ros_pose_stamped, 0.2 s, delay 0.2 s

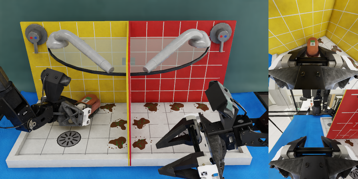R -45 -54 130, 0 95 -31, 100 0 1, 61. L 233 161 59, 82 -46 -33, -49 -87 0, 44. Camera -407 -1 508, 85 1 -52, 0 -100 0
right_pose: {position: {x: -0.0448, y: -0.0542, z: 0.1302}, orientation: {x: -0.571, y: -0.576, z: -0.416, w: 0.412}}
right_gripper: {position: 0.0613}
left_pose: {position: {x: 0.2329, y: 0.1606, z: 0.0586}, orientation: {x: 0.791, y: -0.204, z: 0.559, w: 0.145}}
left_gripper: {position: 0.0445}

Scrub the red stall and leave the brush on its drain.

right_pose: {position: {x: -0.0447, y: -0.0542, z: 0.1302}, orientation: {x: -0.571, y: -0.576, z: -0.416, w: 0.412}}
right_gripper: {position: 0.0628}
left_pose: {position: {x: 0.2376, y: 0.1001, z: 0.0615}, orientation: {x: 0.771, y: -0.267, z: 0.545, w: 0.192}}
left_gripper: {position: 0.0000}
